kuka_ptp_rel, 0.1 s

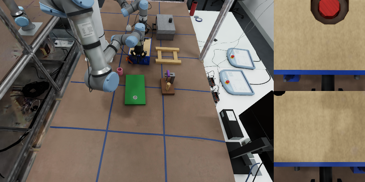R joints 30 -63 108 -95 112 -19, 383 -173 95, 0 0 -100, 100 -5 0, 40. L joints -32 -118 -106 -88 -113 26, 401 183 95, 0 -1 -100, -100 5 0, 40. Camera 421 -1147 986, -3 58 -82, 100 6 1

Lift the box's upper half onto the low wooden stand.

R: PTP_REL {A1 0.00, A2 -0.06, A3 -0.08, A4 0.14, A5 0.00, A6 0.00}
R: GRIP(39.6)
L: PTP_REL {A1 0.03, A2 0.01, A3 0.09, A4 -0.11, A5 0.02, A6 -0.02}
L: GRIP(40.0)
